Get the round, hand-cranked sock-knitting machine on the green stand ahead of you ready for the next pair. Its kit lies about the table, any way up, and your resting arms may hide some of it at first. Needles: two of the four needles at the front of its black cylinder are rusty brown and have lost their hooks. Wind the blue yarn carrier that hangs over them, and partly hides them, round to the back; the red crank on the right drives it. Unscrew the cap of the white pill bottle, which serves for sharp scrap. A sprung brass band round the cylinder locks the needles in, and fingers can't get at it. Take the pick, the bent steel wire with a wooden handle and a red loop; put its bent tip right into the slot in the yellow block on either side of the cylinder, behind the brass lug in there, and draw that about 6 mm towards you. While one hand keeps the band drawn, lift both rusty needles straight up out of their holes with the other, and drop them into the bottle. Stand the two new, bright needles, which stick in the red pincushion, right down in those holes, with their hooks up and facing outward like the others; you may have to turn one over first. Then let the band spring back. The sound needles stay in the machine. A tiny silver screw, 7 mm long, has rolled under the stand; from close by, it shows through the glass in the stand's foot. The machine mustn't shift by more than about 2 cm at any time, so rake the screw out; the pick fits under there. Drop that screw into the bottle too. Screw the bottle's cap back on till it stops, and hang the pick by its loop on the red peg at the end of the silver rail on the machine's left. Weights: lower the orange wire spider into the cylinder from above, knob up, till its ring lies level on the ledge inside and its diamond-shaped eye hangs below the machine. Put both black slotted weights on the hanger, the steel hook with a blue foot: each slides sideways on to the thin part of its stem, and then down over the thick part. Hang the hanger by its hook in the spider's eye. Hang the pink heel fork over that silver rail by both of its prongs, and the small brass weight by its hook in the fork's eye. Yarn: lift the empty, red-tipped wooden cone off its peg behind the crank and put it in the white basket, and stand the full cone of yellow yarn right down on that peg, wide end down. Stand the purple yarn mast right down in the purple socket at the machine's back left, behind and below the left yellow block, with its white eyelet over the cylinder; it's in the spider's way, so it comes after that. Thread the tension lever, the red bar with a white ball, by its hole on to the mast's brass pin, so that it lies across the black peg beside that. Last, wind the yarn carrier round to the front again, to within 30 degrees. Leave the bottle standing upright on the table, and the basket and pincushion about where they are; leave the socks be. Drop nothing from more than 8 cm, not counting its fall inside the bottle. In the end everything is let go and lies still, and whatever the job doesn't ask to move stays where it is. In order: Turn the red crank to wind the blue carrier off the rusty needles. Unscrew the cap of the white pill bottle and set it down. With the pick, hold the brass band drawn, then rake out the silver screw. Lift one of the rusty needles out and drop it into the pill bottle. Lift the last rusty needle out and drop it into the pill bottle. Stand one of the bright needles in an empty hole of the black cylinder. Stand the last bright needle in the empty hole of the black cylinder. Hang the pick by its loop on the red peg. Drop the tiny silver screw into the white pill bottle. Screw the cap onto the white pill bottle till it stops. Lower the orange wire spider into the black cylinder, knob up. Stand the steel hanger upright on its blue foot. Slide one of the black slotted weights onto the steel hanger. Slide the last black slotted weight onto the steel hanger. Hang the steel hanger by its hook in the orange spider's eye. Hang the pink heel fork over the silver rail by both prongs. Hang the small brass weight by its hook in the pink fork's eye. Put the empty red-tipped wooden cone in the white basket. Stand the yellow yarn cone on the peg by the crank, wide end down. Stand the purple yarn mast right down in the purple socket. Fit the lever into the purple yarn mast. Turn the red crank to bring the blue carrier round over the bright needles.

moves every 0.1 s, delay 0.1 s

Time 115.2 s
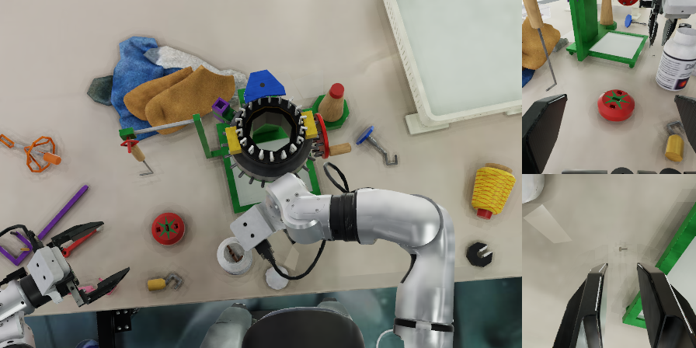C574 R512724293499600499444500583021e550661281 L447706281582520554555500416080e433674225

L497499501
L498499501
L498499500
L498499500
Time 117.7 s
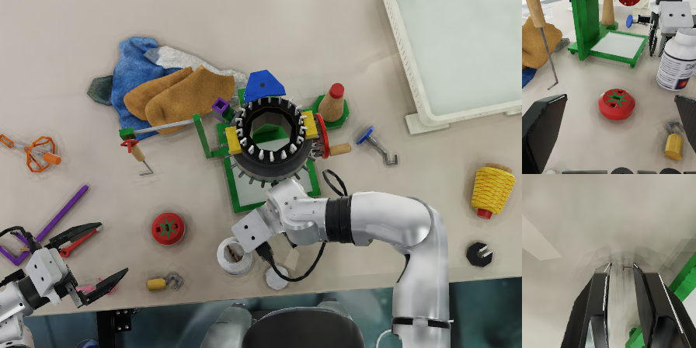C574 R512731293499600499445501584015e549666281 L446705281581519555556500417080e433674225

R500501500500500500485
R501501498499500499495
R501501498499500499495
R501501499499500500495
R500501499
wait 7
R501487493499500502495
R500474488499500504495
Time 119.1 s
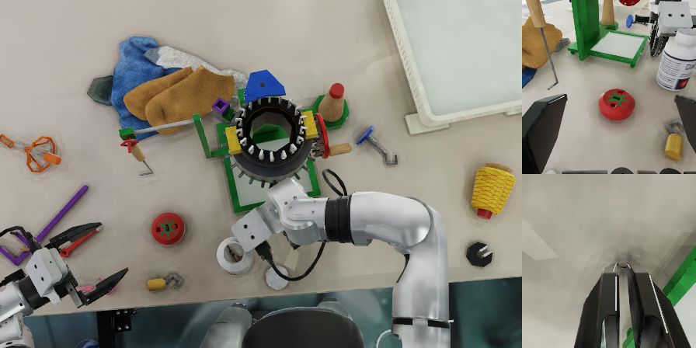C574 R512731293499600500445500583006e550665281 L446705281581519555556500417080e433674225

R497471476498501508495
R494476467497503512495
R493482463497503513495
R485472463494503508495
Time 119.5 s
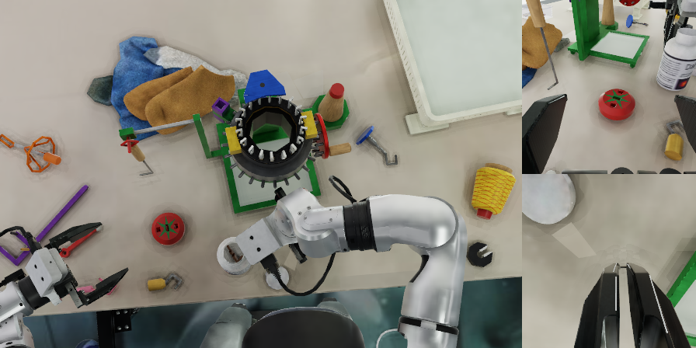C574 R512723283488599496448497585006e553661280 L446705281581519555556500417080e433674225

R477461464491503502495
R469453475490503497495
R466451484489503494495
R468465501496502498495
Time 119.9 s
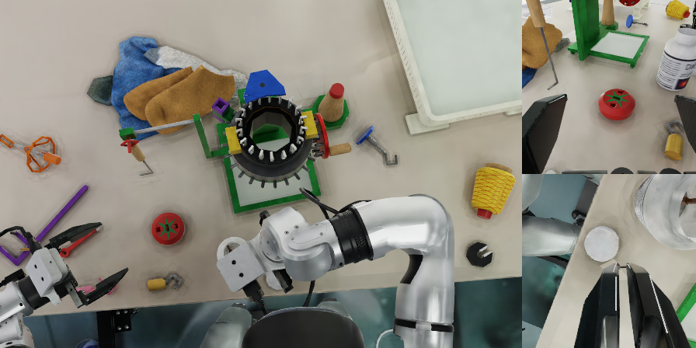C574 R502708273491599487447507585006e547657280 L446705281581519555556500417080e433674225

R474480509500500503495
R479490512503498506495
R482492513505497505495
R487494510504498504495
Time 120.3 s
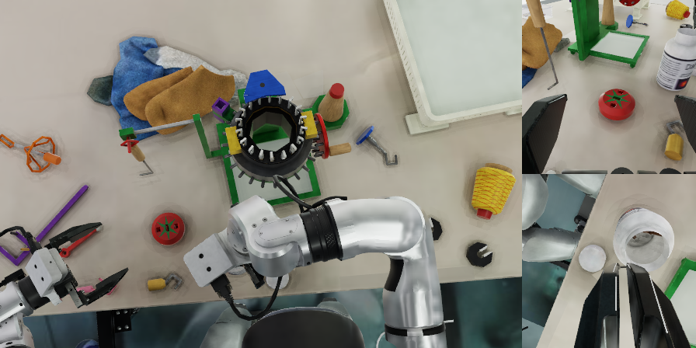C574 R494703275488598486446505584006e540652279 L446705281581519555556500417080e433674225

R492499507503499503495
R496504505502500502495
R497506504
R498507504
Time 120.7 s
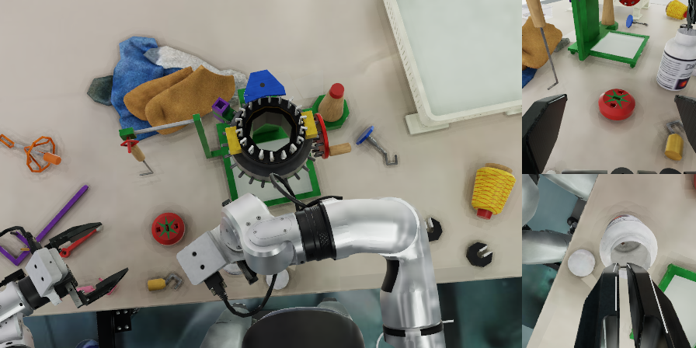C574 R492704276487598488444503583006e538653279 L446705281581519555556500417080e433674225

R498507504
R498507503
R498504503
R498501503
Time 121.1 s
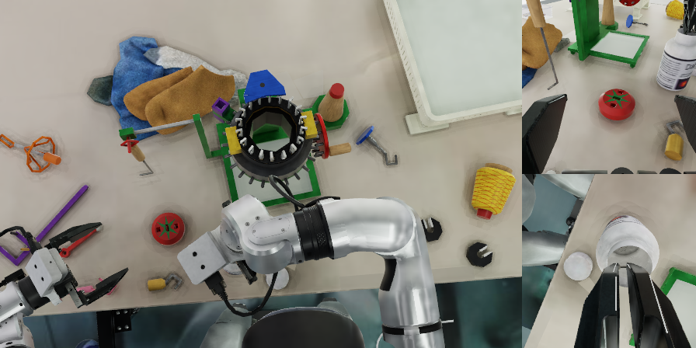C574 R492707276487598488444503583006e538654279 L446705281581519555556500417080e433674225

R499499503
R499499502
R499499502
R499499502
R499498502
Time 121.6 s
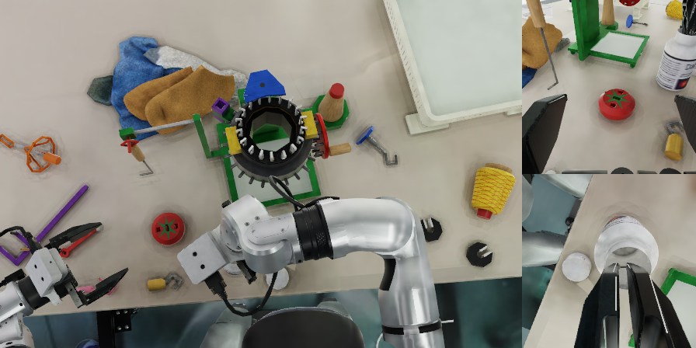C574 R492707276486598488445502583006e538655279 L446705281581519555556500417080e433674225

R499498501
hold
hold
hold
hold
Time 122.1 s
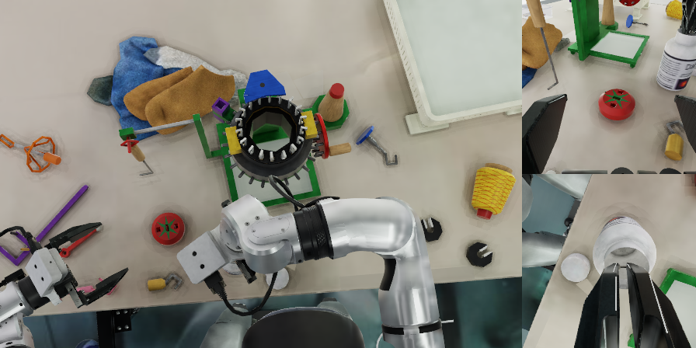C574 R492707276486598488445502583006e538655279 L446705281581519555556500417080e433674225

R500500501501500501514
R500500501501500500509
R500500500500499500505
hold
hold
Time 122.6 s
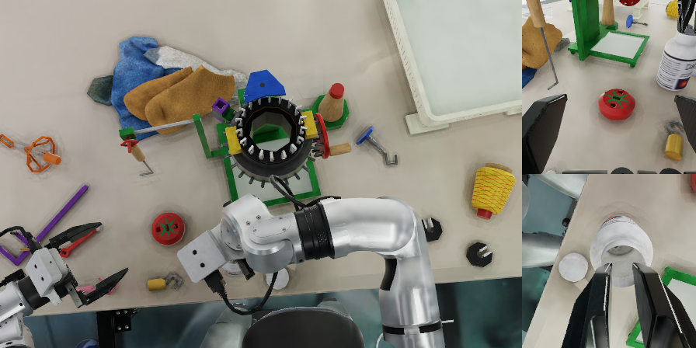C574 R492707277485598489445501583014e538655279 L446705281581519555556500417080e433674225

hold
hold
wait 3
R501490498501498500540 L514505497
R502479497501496500540 L527510494
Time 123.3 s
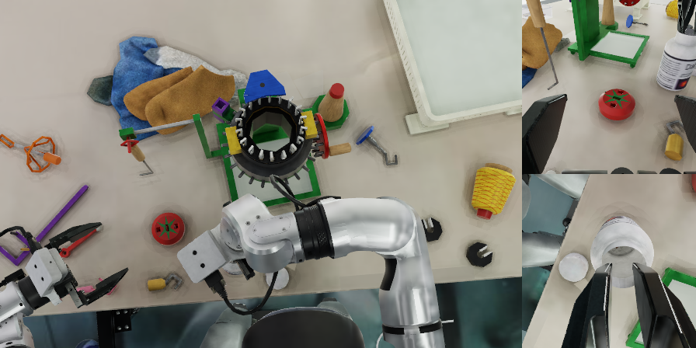C574 R492706277485598489444501583028e539653279 L447706281580519556557500418080e433673224

R502475496501496500527 L535511491
R504482492500491500508 L538511491
R506490489501487500500 L540512491
R507493489501486500500 L538512490
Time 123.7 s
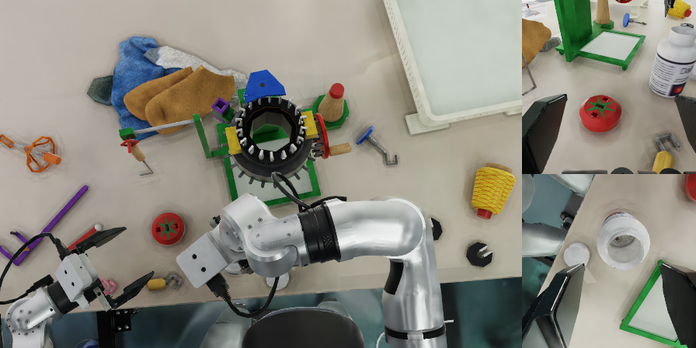C574 R493699275487599490436499577055e540649278 L459709279580519557558500418080e433671222

R506496491502485499500 L538513489
R506497493502484499500 L539514488
R507499494502485499500 L538513487
R507500495502485499500 L539514487
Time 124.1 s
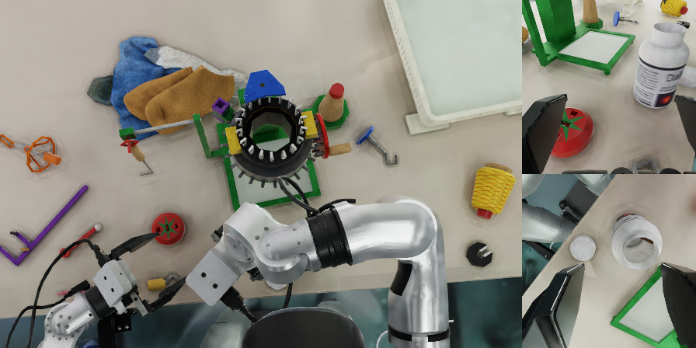C574 R495698273489599490423498564055e542647277 L471713277580519557558501418080e433673221

R507501495502485499500 L541514487
R506501496502485499500 L539513487
R507502497502483499500 L526509490e504514493
R508503497502480499500 L513505493e503509494
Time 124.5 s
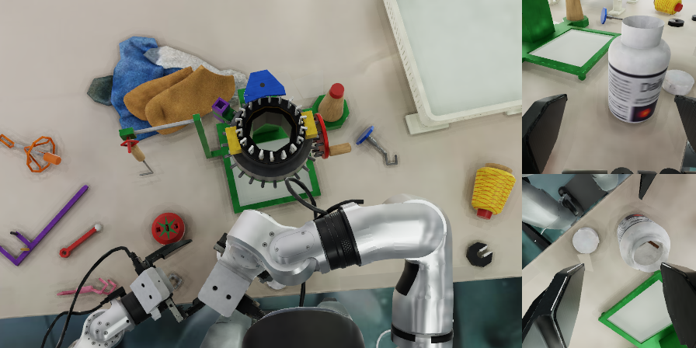C574 R498698271492599491412497548055e545646277 L482717275580520556557500418080e434677219

R509505498502478498500 L506502496
R509507498501478498500 L504500497
R509509500501478498500 L505500497
R510509500501477498500 L504499497
